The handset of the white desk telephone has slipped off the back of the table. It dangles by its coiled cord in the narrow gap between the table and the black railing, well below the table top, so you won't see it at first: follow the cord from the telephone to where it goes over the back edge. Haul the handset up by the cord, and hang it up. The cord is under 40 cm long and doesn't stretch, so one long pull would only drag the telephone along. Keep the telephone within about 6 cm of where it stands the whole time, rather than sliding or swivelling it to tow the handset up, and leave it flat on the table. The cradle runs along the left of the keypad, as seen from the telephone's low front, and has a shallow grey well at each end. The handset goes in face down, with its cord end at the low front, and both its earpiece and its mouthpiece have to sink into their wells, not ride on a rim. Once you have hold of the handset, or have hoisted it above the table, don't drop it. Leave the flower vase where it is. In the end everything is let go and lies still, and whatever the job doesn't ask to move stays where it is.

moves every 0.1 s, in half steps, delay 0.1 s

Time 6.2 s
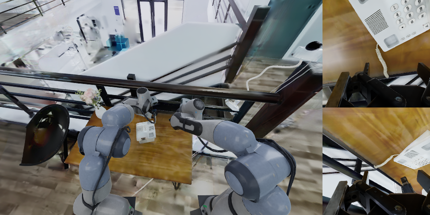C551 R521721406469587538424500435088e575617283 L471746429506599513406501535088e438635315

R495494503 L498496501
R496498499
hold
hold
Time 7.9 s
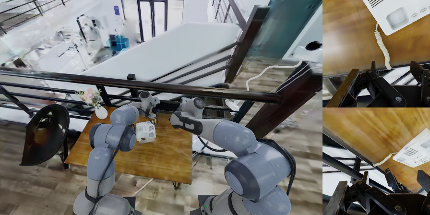C551 R520719407468587537424500435088e575617283 L477761445510596525406500535067e441648327

L525568578515500495494
L521558569514500495495
L517560559511500496500
L512554552509500498500
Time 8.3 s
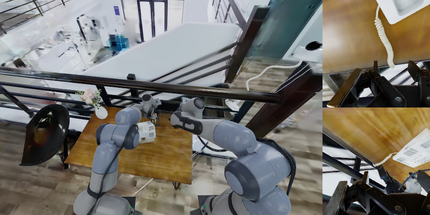C551 R520719407468587537424500435088e575617283 L480770453512595530406501535060e442658333

L510548545509500498500
L507536539509500498500
L506530534509500498500
L503526530506500499500
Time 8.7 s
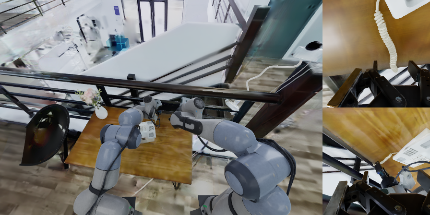C551 R520719407468587537424500435088e575617283 L482777457512594531406501535061e444665337

L502522527506500499500
L502520527506500499500
L501518523
L499512520
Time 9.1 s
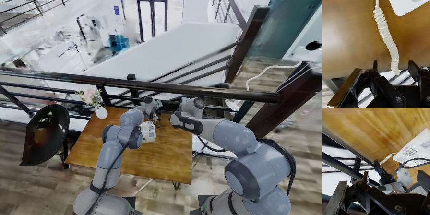C551 R520719407468587537424500435088e575617283 L482781458512594531406500535061e444669338

L500506518
L498502518504500499460
L498500516504500499460
L499502514504500499460
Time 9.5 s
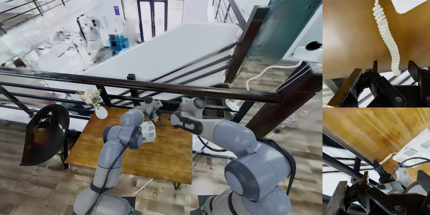C551 R520719407468587537424500435088e575617283 L483781460512594532406500535053e445670338

L498504508504500499460
L499506504502500499469
L498506500500500500480
L499508496500500500488
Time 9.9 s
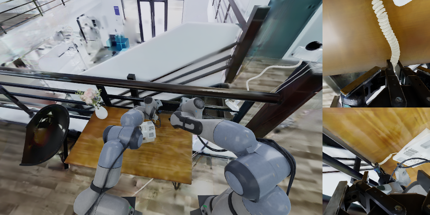C551 R520720407468587537424500435088e575617283 L483781461512593534406500535012e445671339

L499506496498500500490
L499506496498500500490
L499506496498500500490
L499506496
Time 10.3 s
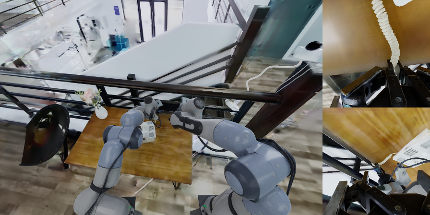C551 R520720407468587537424500435088e575617283 L483781461512593534406500535011e445671339

L499506496
L499506496
L499506496
L499498496
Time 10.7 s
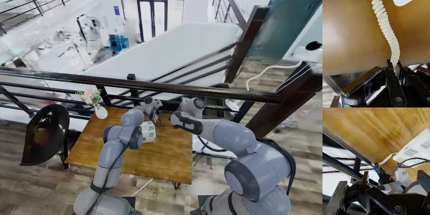C551 R520720407468587537424500435088e575617283 L483781461512593534406500535011e445671339

L499490496
L499490496
L499492496
L499492496
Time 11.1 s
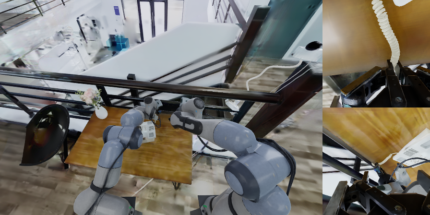C551 R520720407468587537424500435088e575617283 L483781461512593534406500535011e445671339

L499490496
L499492496
L499492496
L499492496
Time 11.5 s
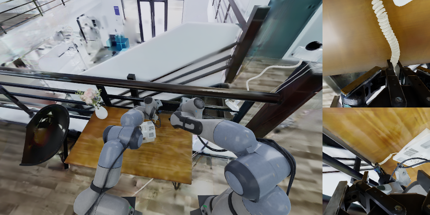C551 R520720407468587537424500435088e575617283 L483781461512593534406500535011e445671339

L499492496
L499492496
L499492496
L499492496
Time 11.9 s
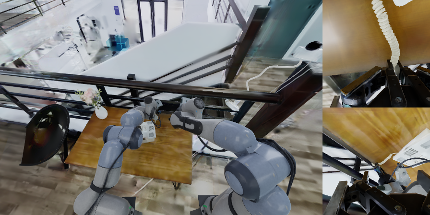C551 R520720407468587537424500435088e575617283 L482781461512593534406500535011e445671339

L499492496
L499492498
L500492498
L500494500
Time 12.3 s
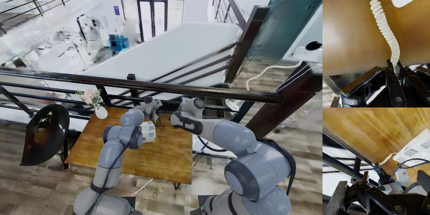C551 R520720407468587537424500435088e575617283 L482780461512594533406500535011e444671339

L502496499
hold
hold
hold
